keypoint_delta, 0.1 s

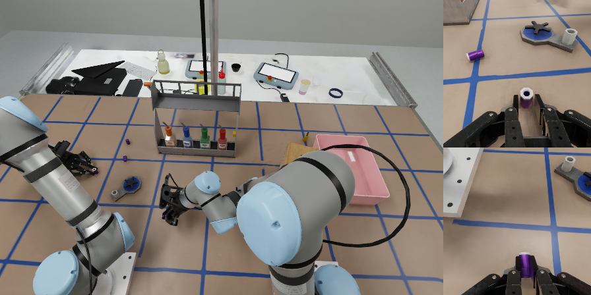R -210 900 375, -58 82 -2, -4 0 100, 16. L -587 931 603, 81 57 -11, -14 0 -99, 26. Camera 949, 1 78 63, 100 -1 0

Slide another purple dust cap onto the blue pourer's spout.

R500500500499499516500500485 L501500501500500504499499495
